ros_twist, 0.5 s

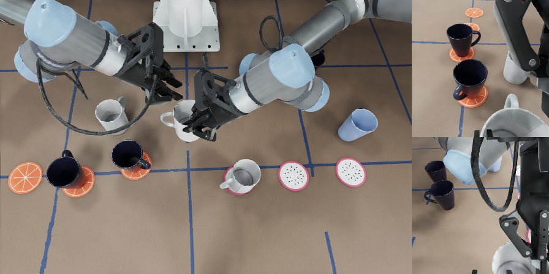R 470 -29 257, -4 64 -76, 100 0 -5, 34. L 546 -5 205, 0 -64 -77, -100 0 0, 11. Camera 836 -5 808, -40 7 -92, 6 100 5

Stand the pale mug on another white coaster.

right_twist: {linear: {x: -0.005, y: -0.004, z: -0.003}, angular: {x: 0.00, y: 0.06, z: -0.01}}
right_gripper: {position: 0.034}
left_twist: {linear: {x: 0.073, y: 0.237, z: 0.007}, angular: {x: 0.00, y: 0.01, z: 0.62}}
left_gripper: {position: 0.000}
